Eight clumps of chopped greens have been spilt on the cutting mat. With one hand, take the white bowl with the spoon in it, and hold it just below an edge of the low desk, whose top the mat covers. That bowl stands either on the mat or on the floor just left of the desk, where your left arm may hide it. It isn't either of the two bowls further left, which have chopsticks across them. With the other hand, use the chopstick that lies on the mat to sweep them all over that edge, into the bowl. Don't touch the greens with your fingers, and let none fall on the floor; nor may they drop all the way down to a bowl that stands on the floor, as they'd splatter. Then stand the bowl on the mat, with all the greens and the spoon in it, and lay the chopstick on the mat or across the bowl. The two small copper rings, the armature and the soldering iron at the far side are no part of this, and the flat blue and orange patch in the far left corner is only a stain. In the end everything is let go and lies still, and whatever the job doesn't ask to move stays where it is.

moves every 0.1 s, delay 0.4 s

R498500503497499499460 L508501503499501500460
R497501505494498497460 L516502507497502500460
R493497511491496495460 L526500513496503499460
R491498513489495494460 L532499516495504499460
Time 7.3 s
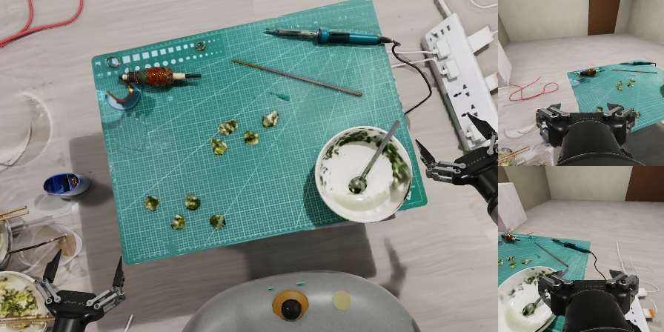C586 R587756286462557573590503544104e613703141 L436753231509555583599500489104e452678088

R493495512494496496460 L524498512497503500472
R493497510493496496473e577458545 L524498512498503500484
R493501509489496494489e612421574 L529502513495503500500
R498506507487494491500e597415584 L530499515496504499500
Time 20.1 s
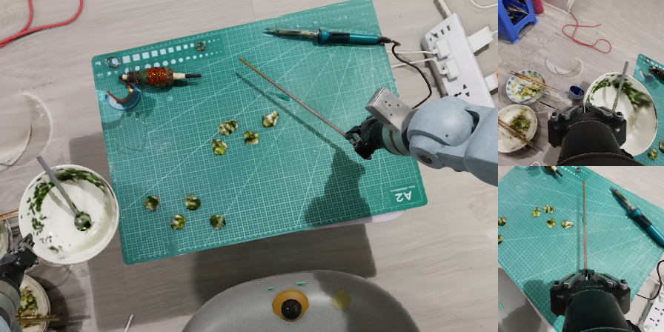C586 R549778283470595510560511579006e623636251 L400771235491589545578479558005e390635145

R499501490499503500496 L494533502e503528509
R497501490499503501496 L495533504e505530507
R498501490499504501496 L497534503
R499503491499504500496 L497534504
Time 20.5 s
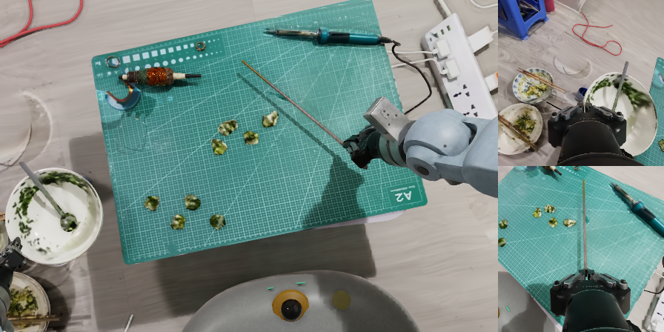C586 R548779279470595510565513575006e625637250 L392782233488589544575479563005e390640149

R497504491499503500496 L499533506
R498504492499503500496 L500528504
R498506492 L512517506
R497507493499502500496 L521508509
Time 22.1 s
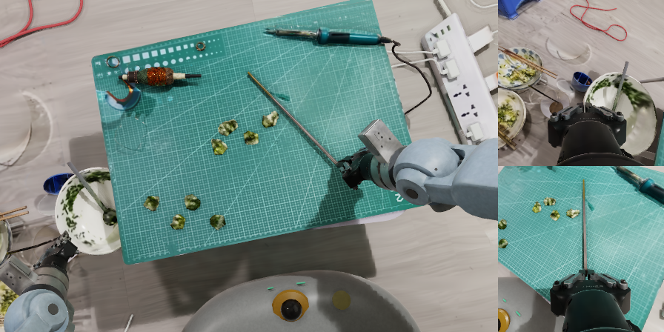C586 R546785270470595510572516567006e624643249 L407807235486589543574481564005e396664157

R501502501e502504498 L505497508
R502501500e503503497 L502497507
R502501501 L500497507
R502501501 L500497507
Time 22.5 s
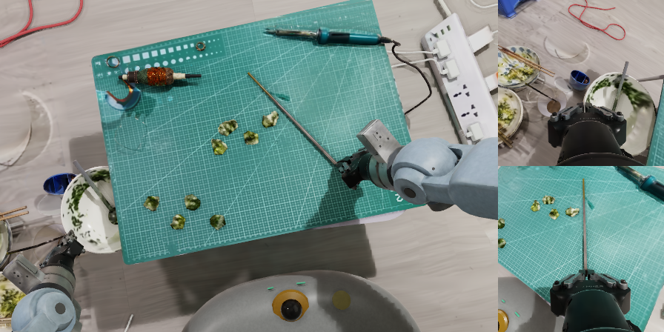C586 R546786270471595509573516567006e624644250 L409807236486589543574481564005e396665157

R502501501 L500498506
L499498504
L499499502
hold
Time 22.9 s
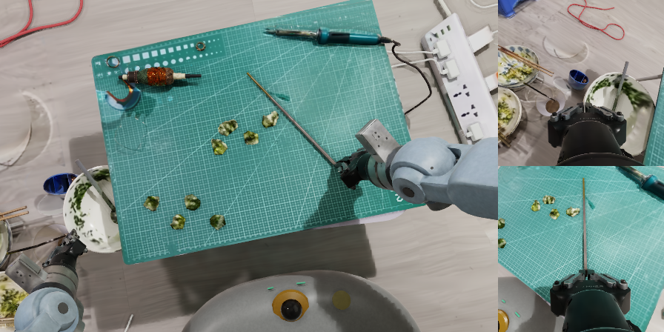C586 R546786270471595509572516567006e624645249 L411807236487589543574480564005e397665158

hold
hold
R495500495
R490500489499500499496
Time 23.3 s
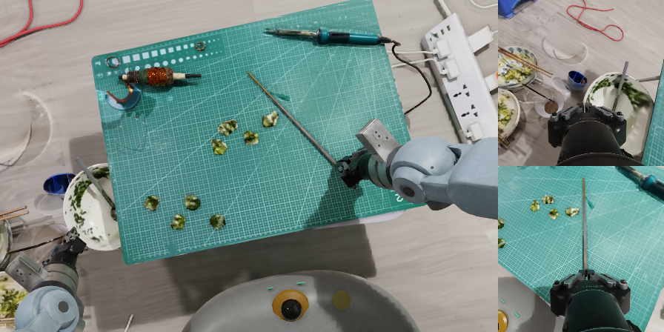C586 R546787270471595509573516567006e624645249 L411807237486589544574480564005e397666158

R483500483
R482499483498499500496
R483499483
R483499483498499500496
R482499482
R483499483e496509500
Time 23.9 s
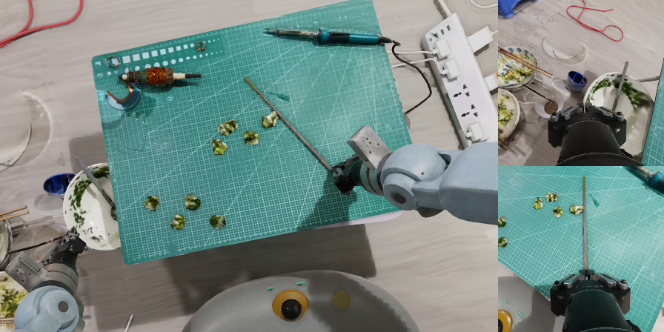C586 R544787267473596509573515567006e622646250 L411807238487589544574480564005e397666158

R483499482498499501496e497510499
R483499481
R483498483498500500496
R483499482
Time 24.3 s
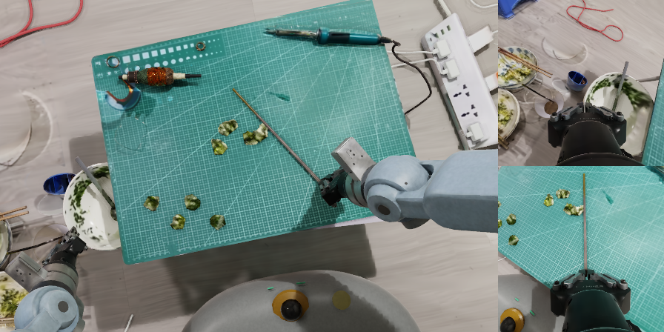C586 R537787261474596506573515567006e619648251 L411807238487589544574480564005e397666158

R483499483498499501496
R484499482
R484499483498500500496
R483499481
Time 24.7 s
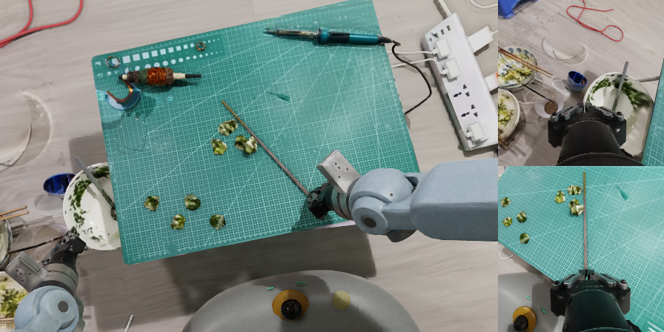C586 R532787255474596504573517567006e617651252 L411807238487589544574480564005e397666158

R482498481498501501496e494513498
R482498479497503501496e495515497
R481499478497503501496
R480499478498503501496
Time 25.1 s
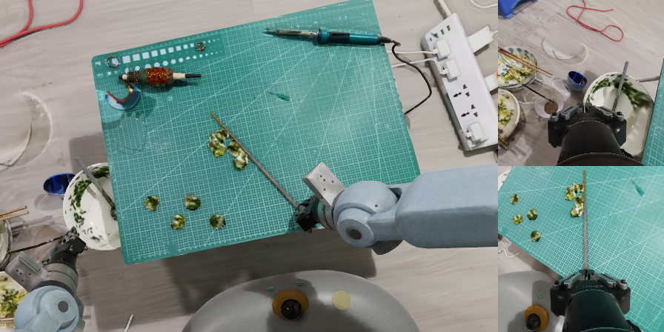C586 R527787249474597502573518566006e613654252 L411807238487589544574480564005e397666158

R480499478498504501496
R479498477498505501496
R477498477497506502496
R475499476497508502496e492522492
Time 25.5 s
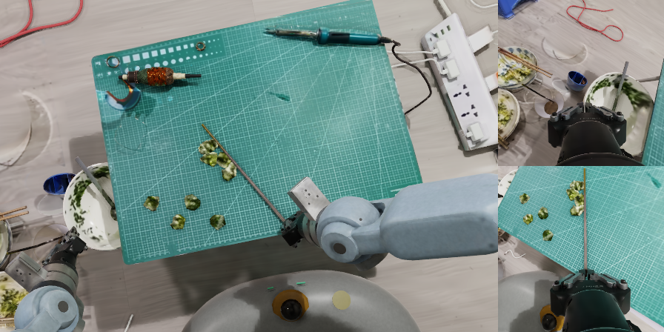C586 R520787240474597500575520563006e610659252 L411807238487589544574480564005e397666158

R475499478498510502496e491525490
R473499477497511503496
R474499481497510502496
R474499484497509502496
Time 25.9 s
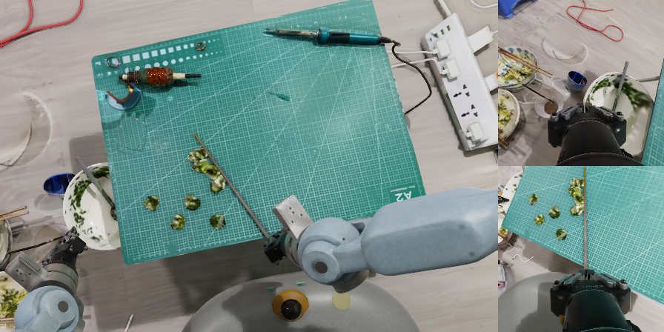C586 R513787233473596499579522557006e606664251 L411807238487589544574480564005e397666158

R474499489498508503496
R475500491498508502496e490519490
R476500493497506502496e490518490
R476499493497504503496
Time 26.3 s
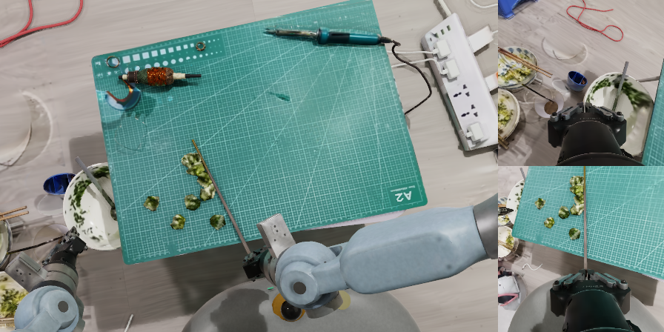C586 R502787225471596501587526542006e600674248 L411807238487589544574480564005e397666158

R477499496498502502496
R478499496498501502496
R486499499e495508494
R489500499499500502496e498508494
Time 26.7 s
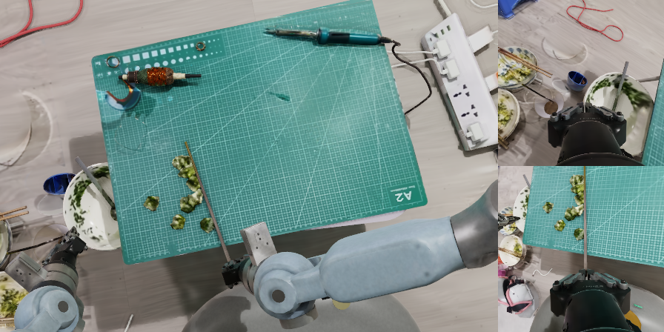C586 R493787221469595501590529533006e596680245 L411807238487589544574480564005e397666158

R488500498
R488500499499500501496
R490499499
R492499499499499501496
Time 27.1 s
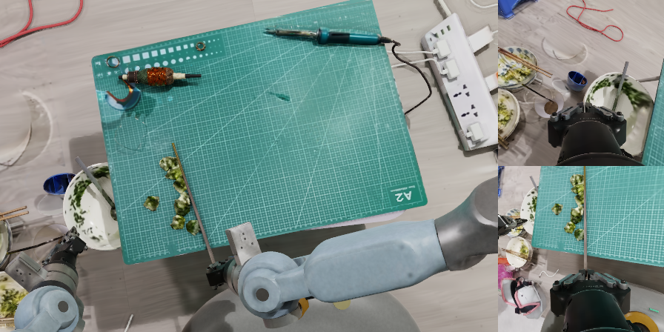C586 R485787220466594499589532531006e592683243 L411807238487589544574480564005e397666158

R491499499e499506495
R491499499499499501496e499507494
R491499498498499502496
R493499499
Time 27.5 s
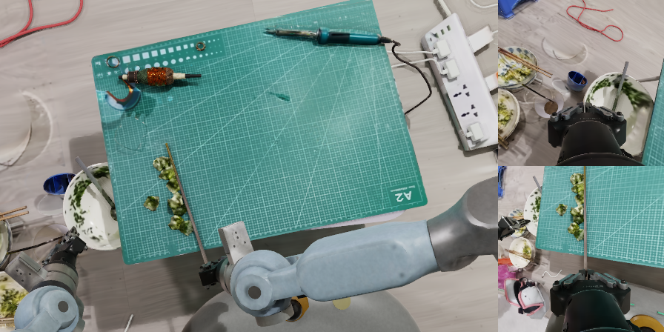C586 R482787220465594498589534531006e590685242 L411807238487589544574480564005e397666158

R496499500
R498499499
R498499499
R498499499
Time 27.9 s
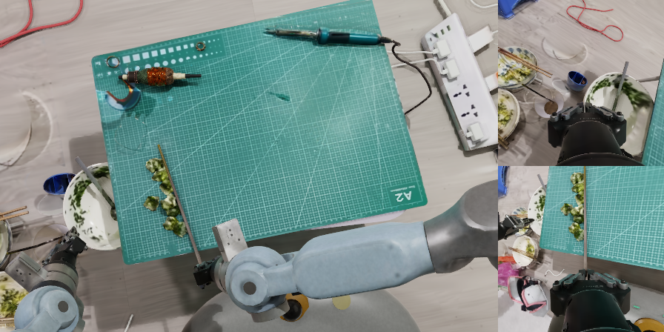C586 R479787220464593496588535532006e589687241 L411807238487589544574480564005e397666158

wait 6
R494500499499498500496 L500500501
R489500499498496500496 L500500502
R486500501498496501496 L500500503
R487501504499496501496 L501500503
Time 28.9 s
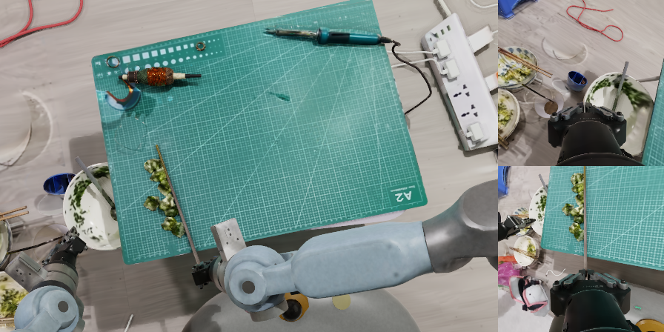C586 R478787220464593495588536532006e588687241 L411807238487589544574480564005e397666158

R488501503499496501496e494505496 L501500503
R488500502499495502496e495506495 L500500503
R491501501498495502496 L500501503
R492501501498494501496 L500501502
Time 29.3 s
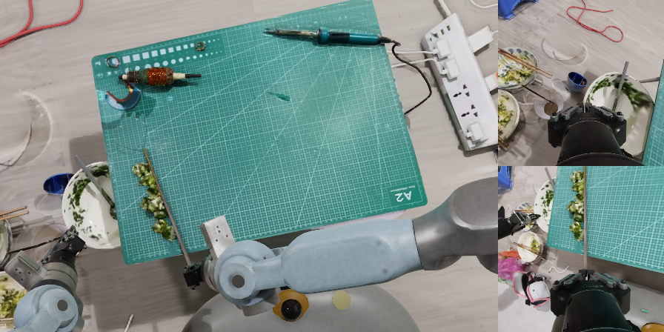C586 R474787218463592491586538535006e586687241 L410807238486589544574480564005e397666158

R493501502498494501496 L500501502
R492501503498494502496
R494502503499495501496e494500500
R495501503499495501496e493500500 L502500499
